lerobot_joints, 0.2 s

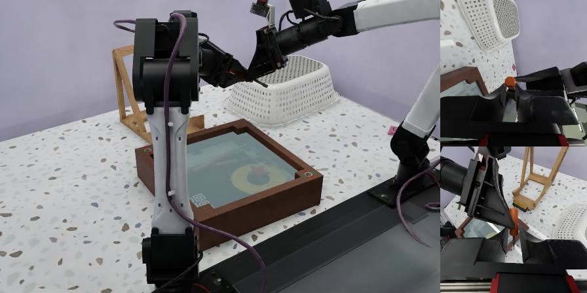R joints 21 74 56 -10 -24 3, 337 -105 213, 62 66 -43, 63 -74 -23, 27. L joints -36 106 81 -1 34 -58, 350 -85 214, 28 -89 -37, -15 -42 90, 20. Camera -515 570 654, 71 -49 -51, -57 -82 0
{"right_j1.pos": 21.0, "right_j2.pos": 73.7, "right_j3.pos": 56.0, "right_j4.pos": -10.0, "right_j5.pos": -24.1, "right_j6.pos": 2.7, "right_grip.pos": 31, "left_j1.pos": -35.6, "left_j2.pos": 106.0, "left_j3.pos": 80.6, "left_j4.pos": -0.8, "left_j5.pos": 34.5, "left_j6.pos": -58.2, "left_grip.pos": 23}

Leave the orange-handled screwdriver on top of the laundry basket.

{"right_j1.pos": 21.1, "right_j2.pos": 73.5, "right_j3.pos": 56.5, "right_j4.pos": -11.4, "right_j5.pos": -24.1, "right_j6.pos": 1.8, "right_grip.pos": 0, "left_j1.pos": -35.2, "left_j2.pos": 106.2, "left_j3.pos": 80.8, "left_j4.pos": -1.0, "left_j5.pos": 35.3, "left_j6.pos": -57.4, "left_grip.pos": 0}
